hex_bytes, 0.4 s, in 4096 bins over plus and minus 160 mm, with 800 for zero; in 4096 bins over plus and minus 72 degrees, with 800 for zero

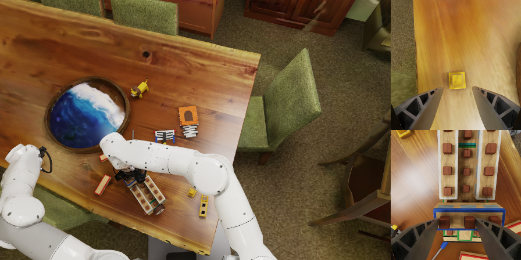R -245 1107 299, 1 100 1, -78 2 -62, 45. L -737 1203 382, -41 87 26, 54 1 84, 38. Camera 1285, -1 91 41, 100 1 0

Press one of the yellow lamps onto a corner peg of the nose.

8018058007FC8018019968377CB8307FC8067F78BA
